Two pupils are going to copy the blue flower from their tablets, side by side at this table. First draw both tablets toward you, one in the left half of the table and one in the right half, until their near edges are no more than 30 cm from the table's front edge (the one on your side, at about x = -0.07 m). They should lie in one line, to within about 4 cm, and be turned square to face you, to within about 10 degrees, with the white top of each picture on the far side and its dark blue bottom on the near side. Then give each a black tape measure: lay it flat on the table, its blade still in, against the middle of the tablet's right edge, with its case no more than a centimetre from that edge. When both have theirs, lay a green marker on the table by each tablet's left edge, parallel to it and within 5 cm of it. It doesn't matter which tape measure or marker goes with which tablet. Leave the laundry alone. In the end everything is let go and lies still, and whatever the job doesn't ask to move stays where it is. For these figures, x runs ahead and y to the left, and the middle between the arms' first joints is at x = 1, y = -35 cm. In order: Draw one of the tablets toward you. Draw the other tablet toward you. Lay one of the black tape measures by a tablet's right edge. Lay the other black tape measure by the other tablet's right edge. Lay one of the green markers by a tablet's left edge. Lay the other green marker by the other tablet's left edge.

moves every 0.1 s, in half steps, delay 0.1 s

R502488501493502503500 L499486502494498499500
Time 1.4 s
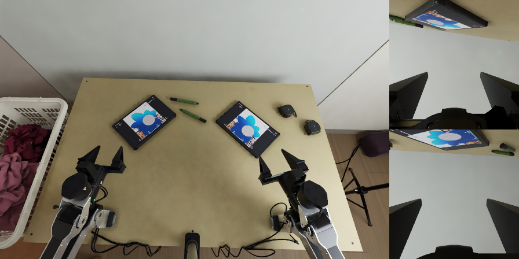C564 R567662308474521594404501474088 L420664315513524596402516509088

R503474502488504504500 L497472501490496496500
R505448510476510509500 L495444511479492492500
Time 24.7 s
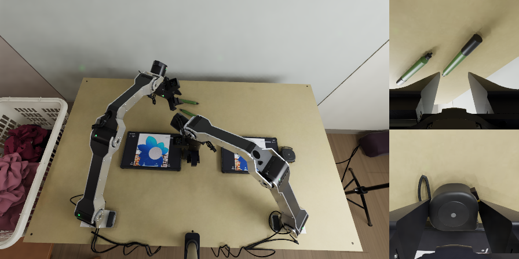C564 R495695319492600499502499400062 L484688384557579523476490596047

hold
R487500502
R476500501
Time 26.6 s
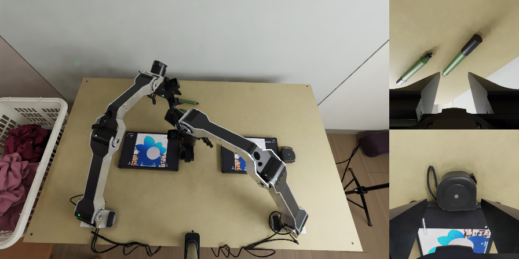C564 R489683323482598506488504401066 L484688384557579523476490596047

R547494557510554537483
R544504546506546536491
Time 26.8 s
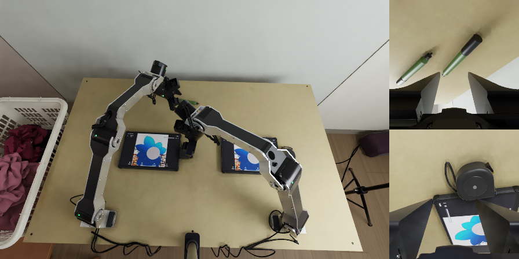C564 R493682330470594515467505406054 L484688384557579523476490596047

R533504530502532527492
R528504520501522517500
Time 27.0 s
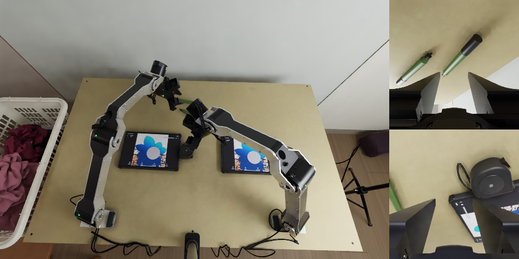C564 R496683334463591520455502411049 L484688384557579523476490596047

R515502509501512510500
R509502501
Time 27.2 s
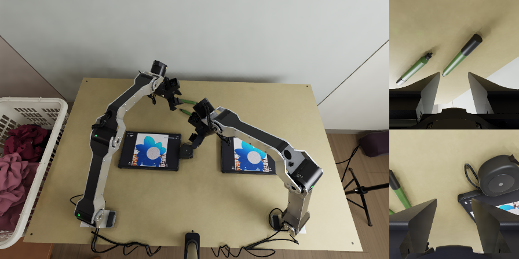C564 R497682335460589523451501413047 L484688384557579523476490596047

R506502499
R503502499
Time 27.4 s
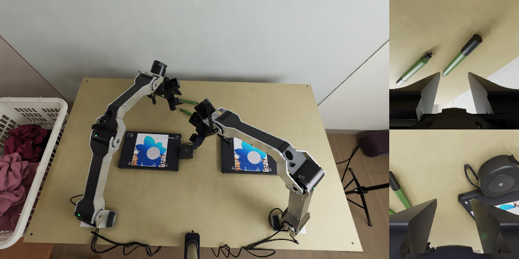C564 R497682335460589523451500413047 L484688384557579523476490596047

R504502498
R504502498
hold
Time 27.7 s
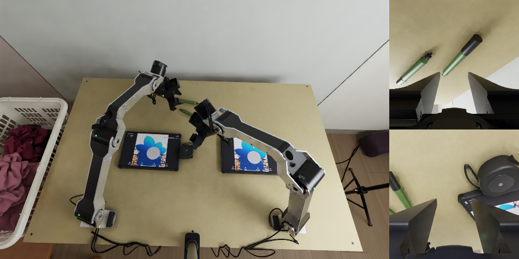C564 R497682335460589523451500413047 L484688384557579523476490596047

hold
hold
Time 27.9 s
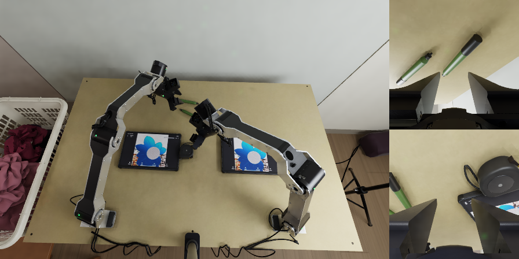C564 R498683335460589523451500413047 L484688384557579523476490596047

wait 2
L513516506
L524534510
L532546513500502500488
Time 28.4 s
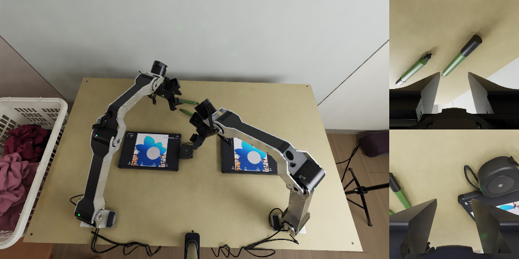C564 R498683335460589523451500413047 L485690386558578523476489596047

L534550509497502501488
L522534506497500501468
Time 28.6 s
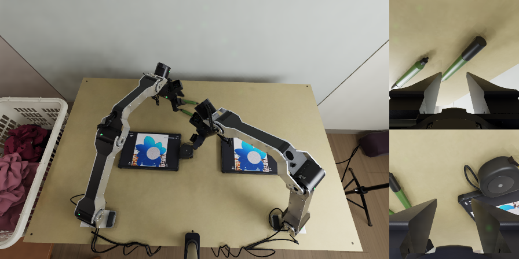C564 R498683335460589523451500413047 L488694386558578522477490597036

L508518502499498502473
L502504501500498500486
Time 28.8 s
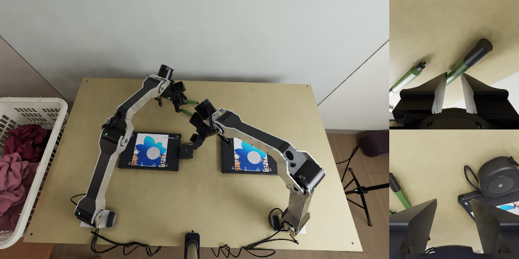C564 R498683335460589523451500413047 L489696387558579521477491597015

L502498501500500500495
L499480497500500500495
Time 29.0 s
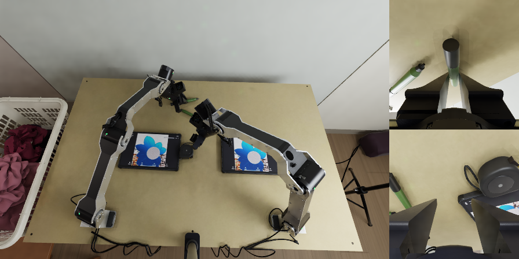C564 R498683335460589523451500413047 L489696387558579522476490597014

L495462492500500500495
R500504519 L479436477502492501504
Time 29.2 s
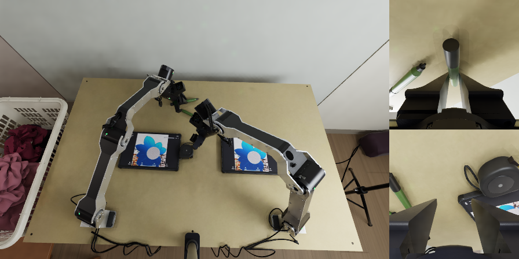C564 R498683335460589523451500413047 L489695386557579521477491597014

R499506537 L462414467503484499500
R499514574 L437424450504472498500
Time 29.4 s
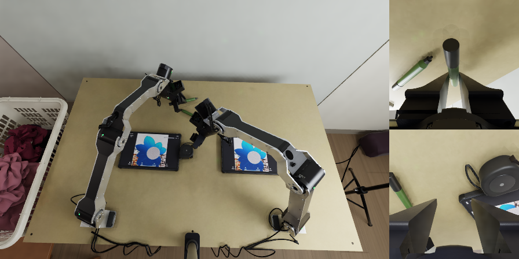C564 R497682338459588523450500413047 L486689382556580523472492596014

R498522599 L417442440506462499500
R496532617 L396466422503454499500
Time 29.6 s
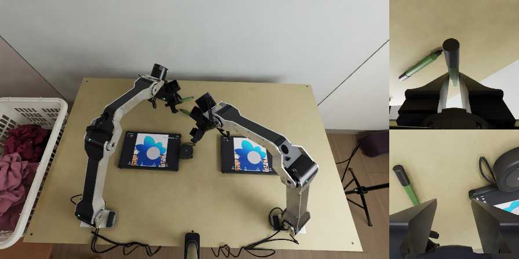C564 R497683347459588524451500413047 L479685378553579531460491591014

R494538621 L388476410503452499500
R486552592 L383480407504450500500
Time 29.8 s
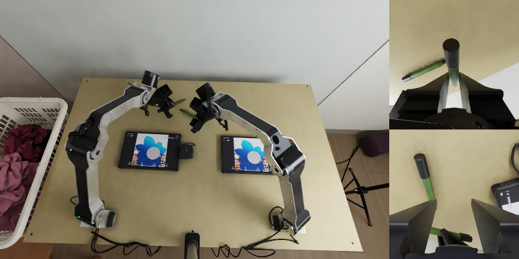C564 R497685358459588523450500413047 L469685370547579539445492583014

R479564565 L383480407504448500500
R477564530498498496487 L386480411503448499500
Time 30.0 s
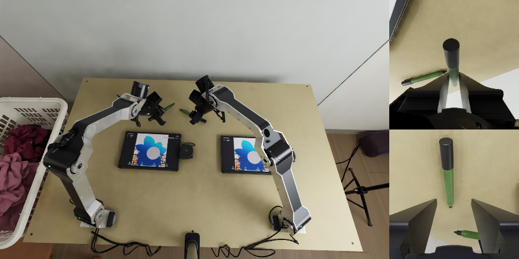C564 R495689366459588525449500414047 L458684362538580547431491572014

R478558512498498496487 L387482412503450499500
R486536503498498496468 L388482415506450499500
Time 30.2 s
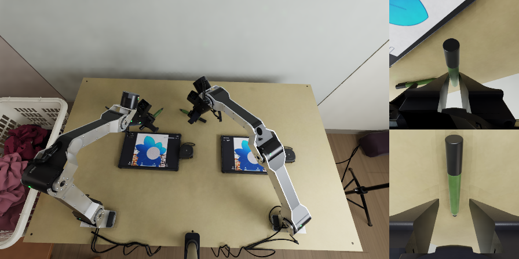C564 R494695367460589523450500414035 L447684353529580552419492558014

R494516501499498497474 L390484416507450500500
R498504499500498500486 L390486416507450500500
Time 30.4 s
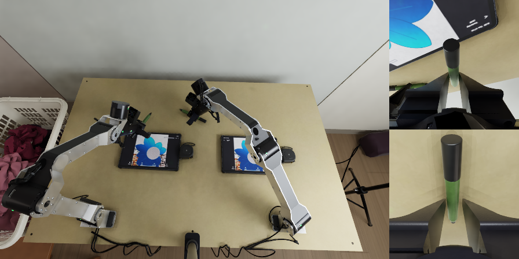C564 R493696368459588523450500413015 L436684345519580557410491543014

R499504497498500499494 L390486416506450499500
R503484495499500497494 L393500418504450500500
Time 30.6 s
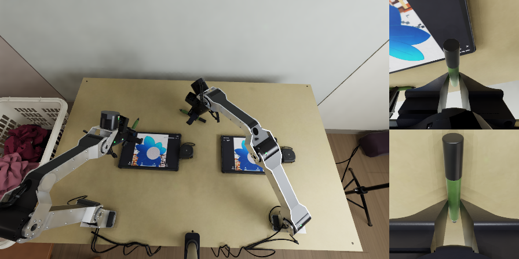C564 R493696368459588523450500413014 L426684337509579560404491527014

R504464493501498498494 L396514422504452500500
R515440472500510500490 L429542444503468499500
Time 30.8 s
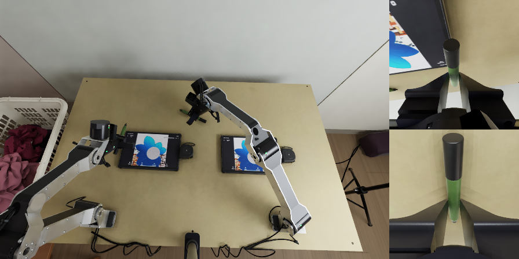C564 R493695367461589521450499413014 L416685330499579561401490511014

R523416458502522501490 L457558467503480499500
R538428427504540500490 L482556484500492500500
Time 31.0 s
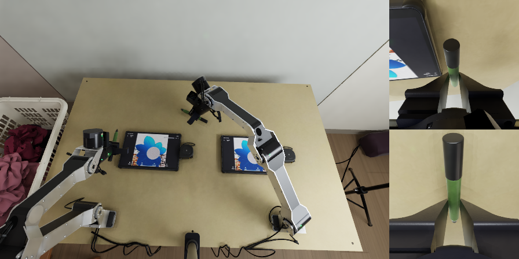C564 R496689363463590524443498418014 L412690327496577563401491504014

R548450407504554500490 L492550490
R558478383501560498490 L498530496
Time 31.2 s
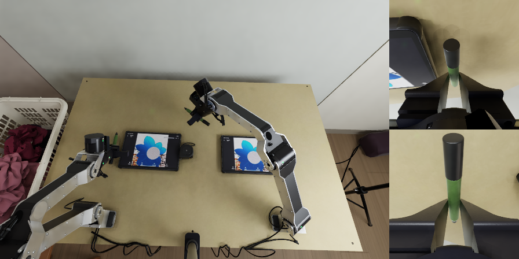C564 R500684356468589533428499431014 L411694326495578563400491503014

R560486380501564498490 L498514496
R559492381501564498490 L498504499
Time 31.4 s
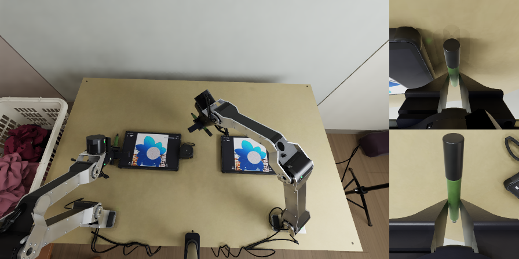C564 R506684345478589539413500451014 L411696326495579562400491503014

R559490386503564499490
R555506391503560499490
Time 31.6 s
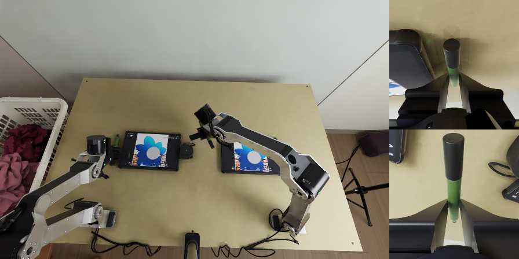C564 R511683334488589544403500475014 L411696326495579561400491503014

R554524393501558498490
R541550426499536497490
